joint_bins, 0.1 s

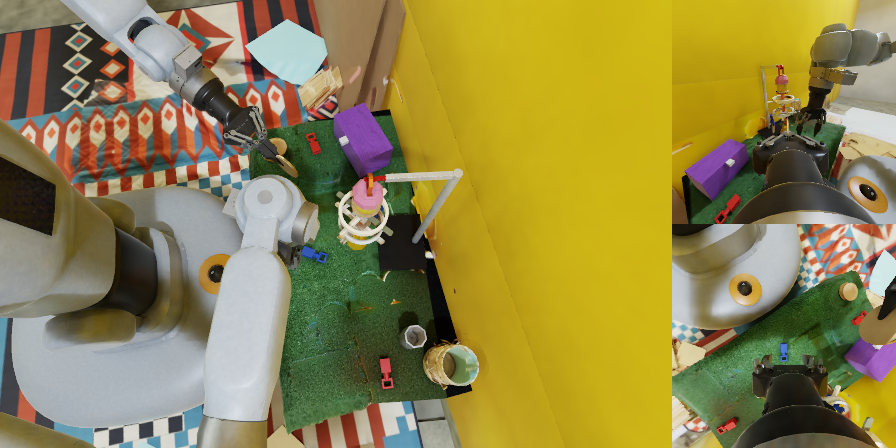R joints 0 59 -54 105 -24 -15 -79, 403 -5 86, 10 12 -99, 52 84 15, 70. L joints 35 -1 44 -124 -57 -16 4, 389 136 192, 60 -72 -34, -77 -64 -2, 2. Camera 422 -247 848, 7 34 -94, 98 -19 0

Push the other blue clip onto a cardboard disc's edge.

130 135 126 118 131 132 121 177 128 128 128 128 128 128 128 0
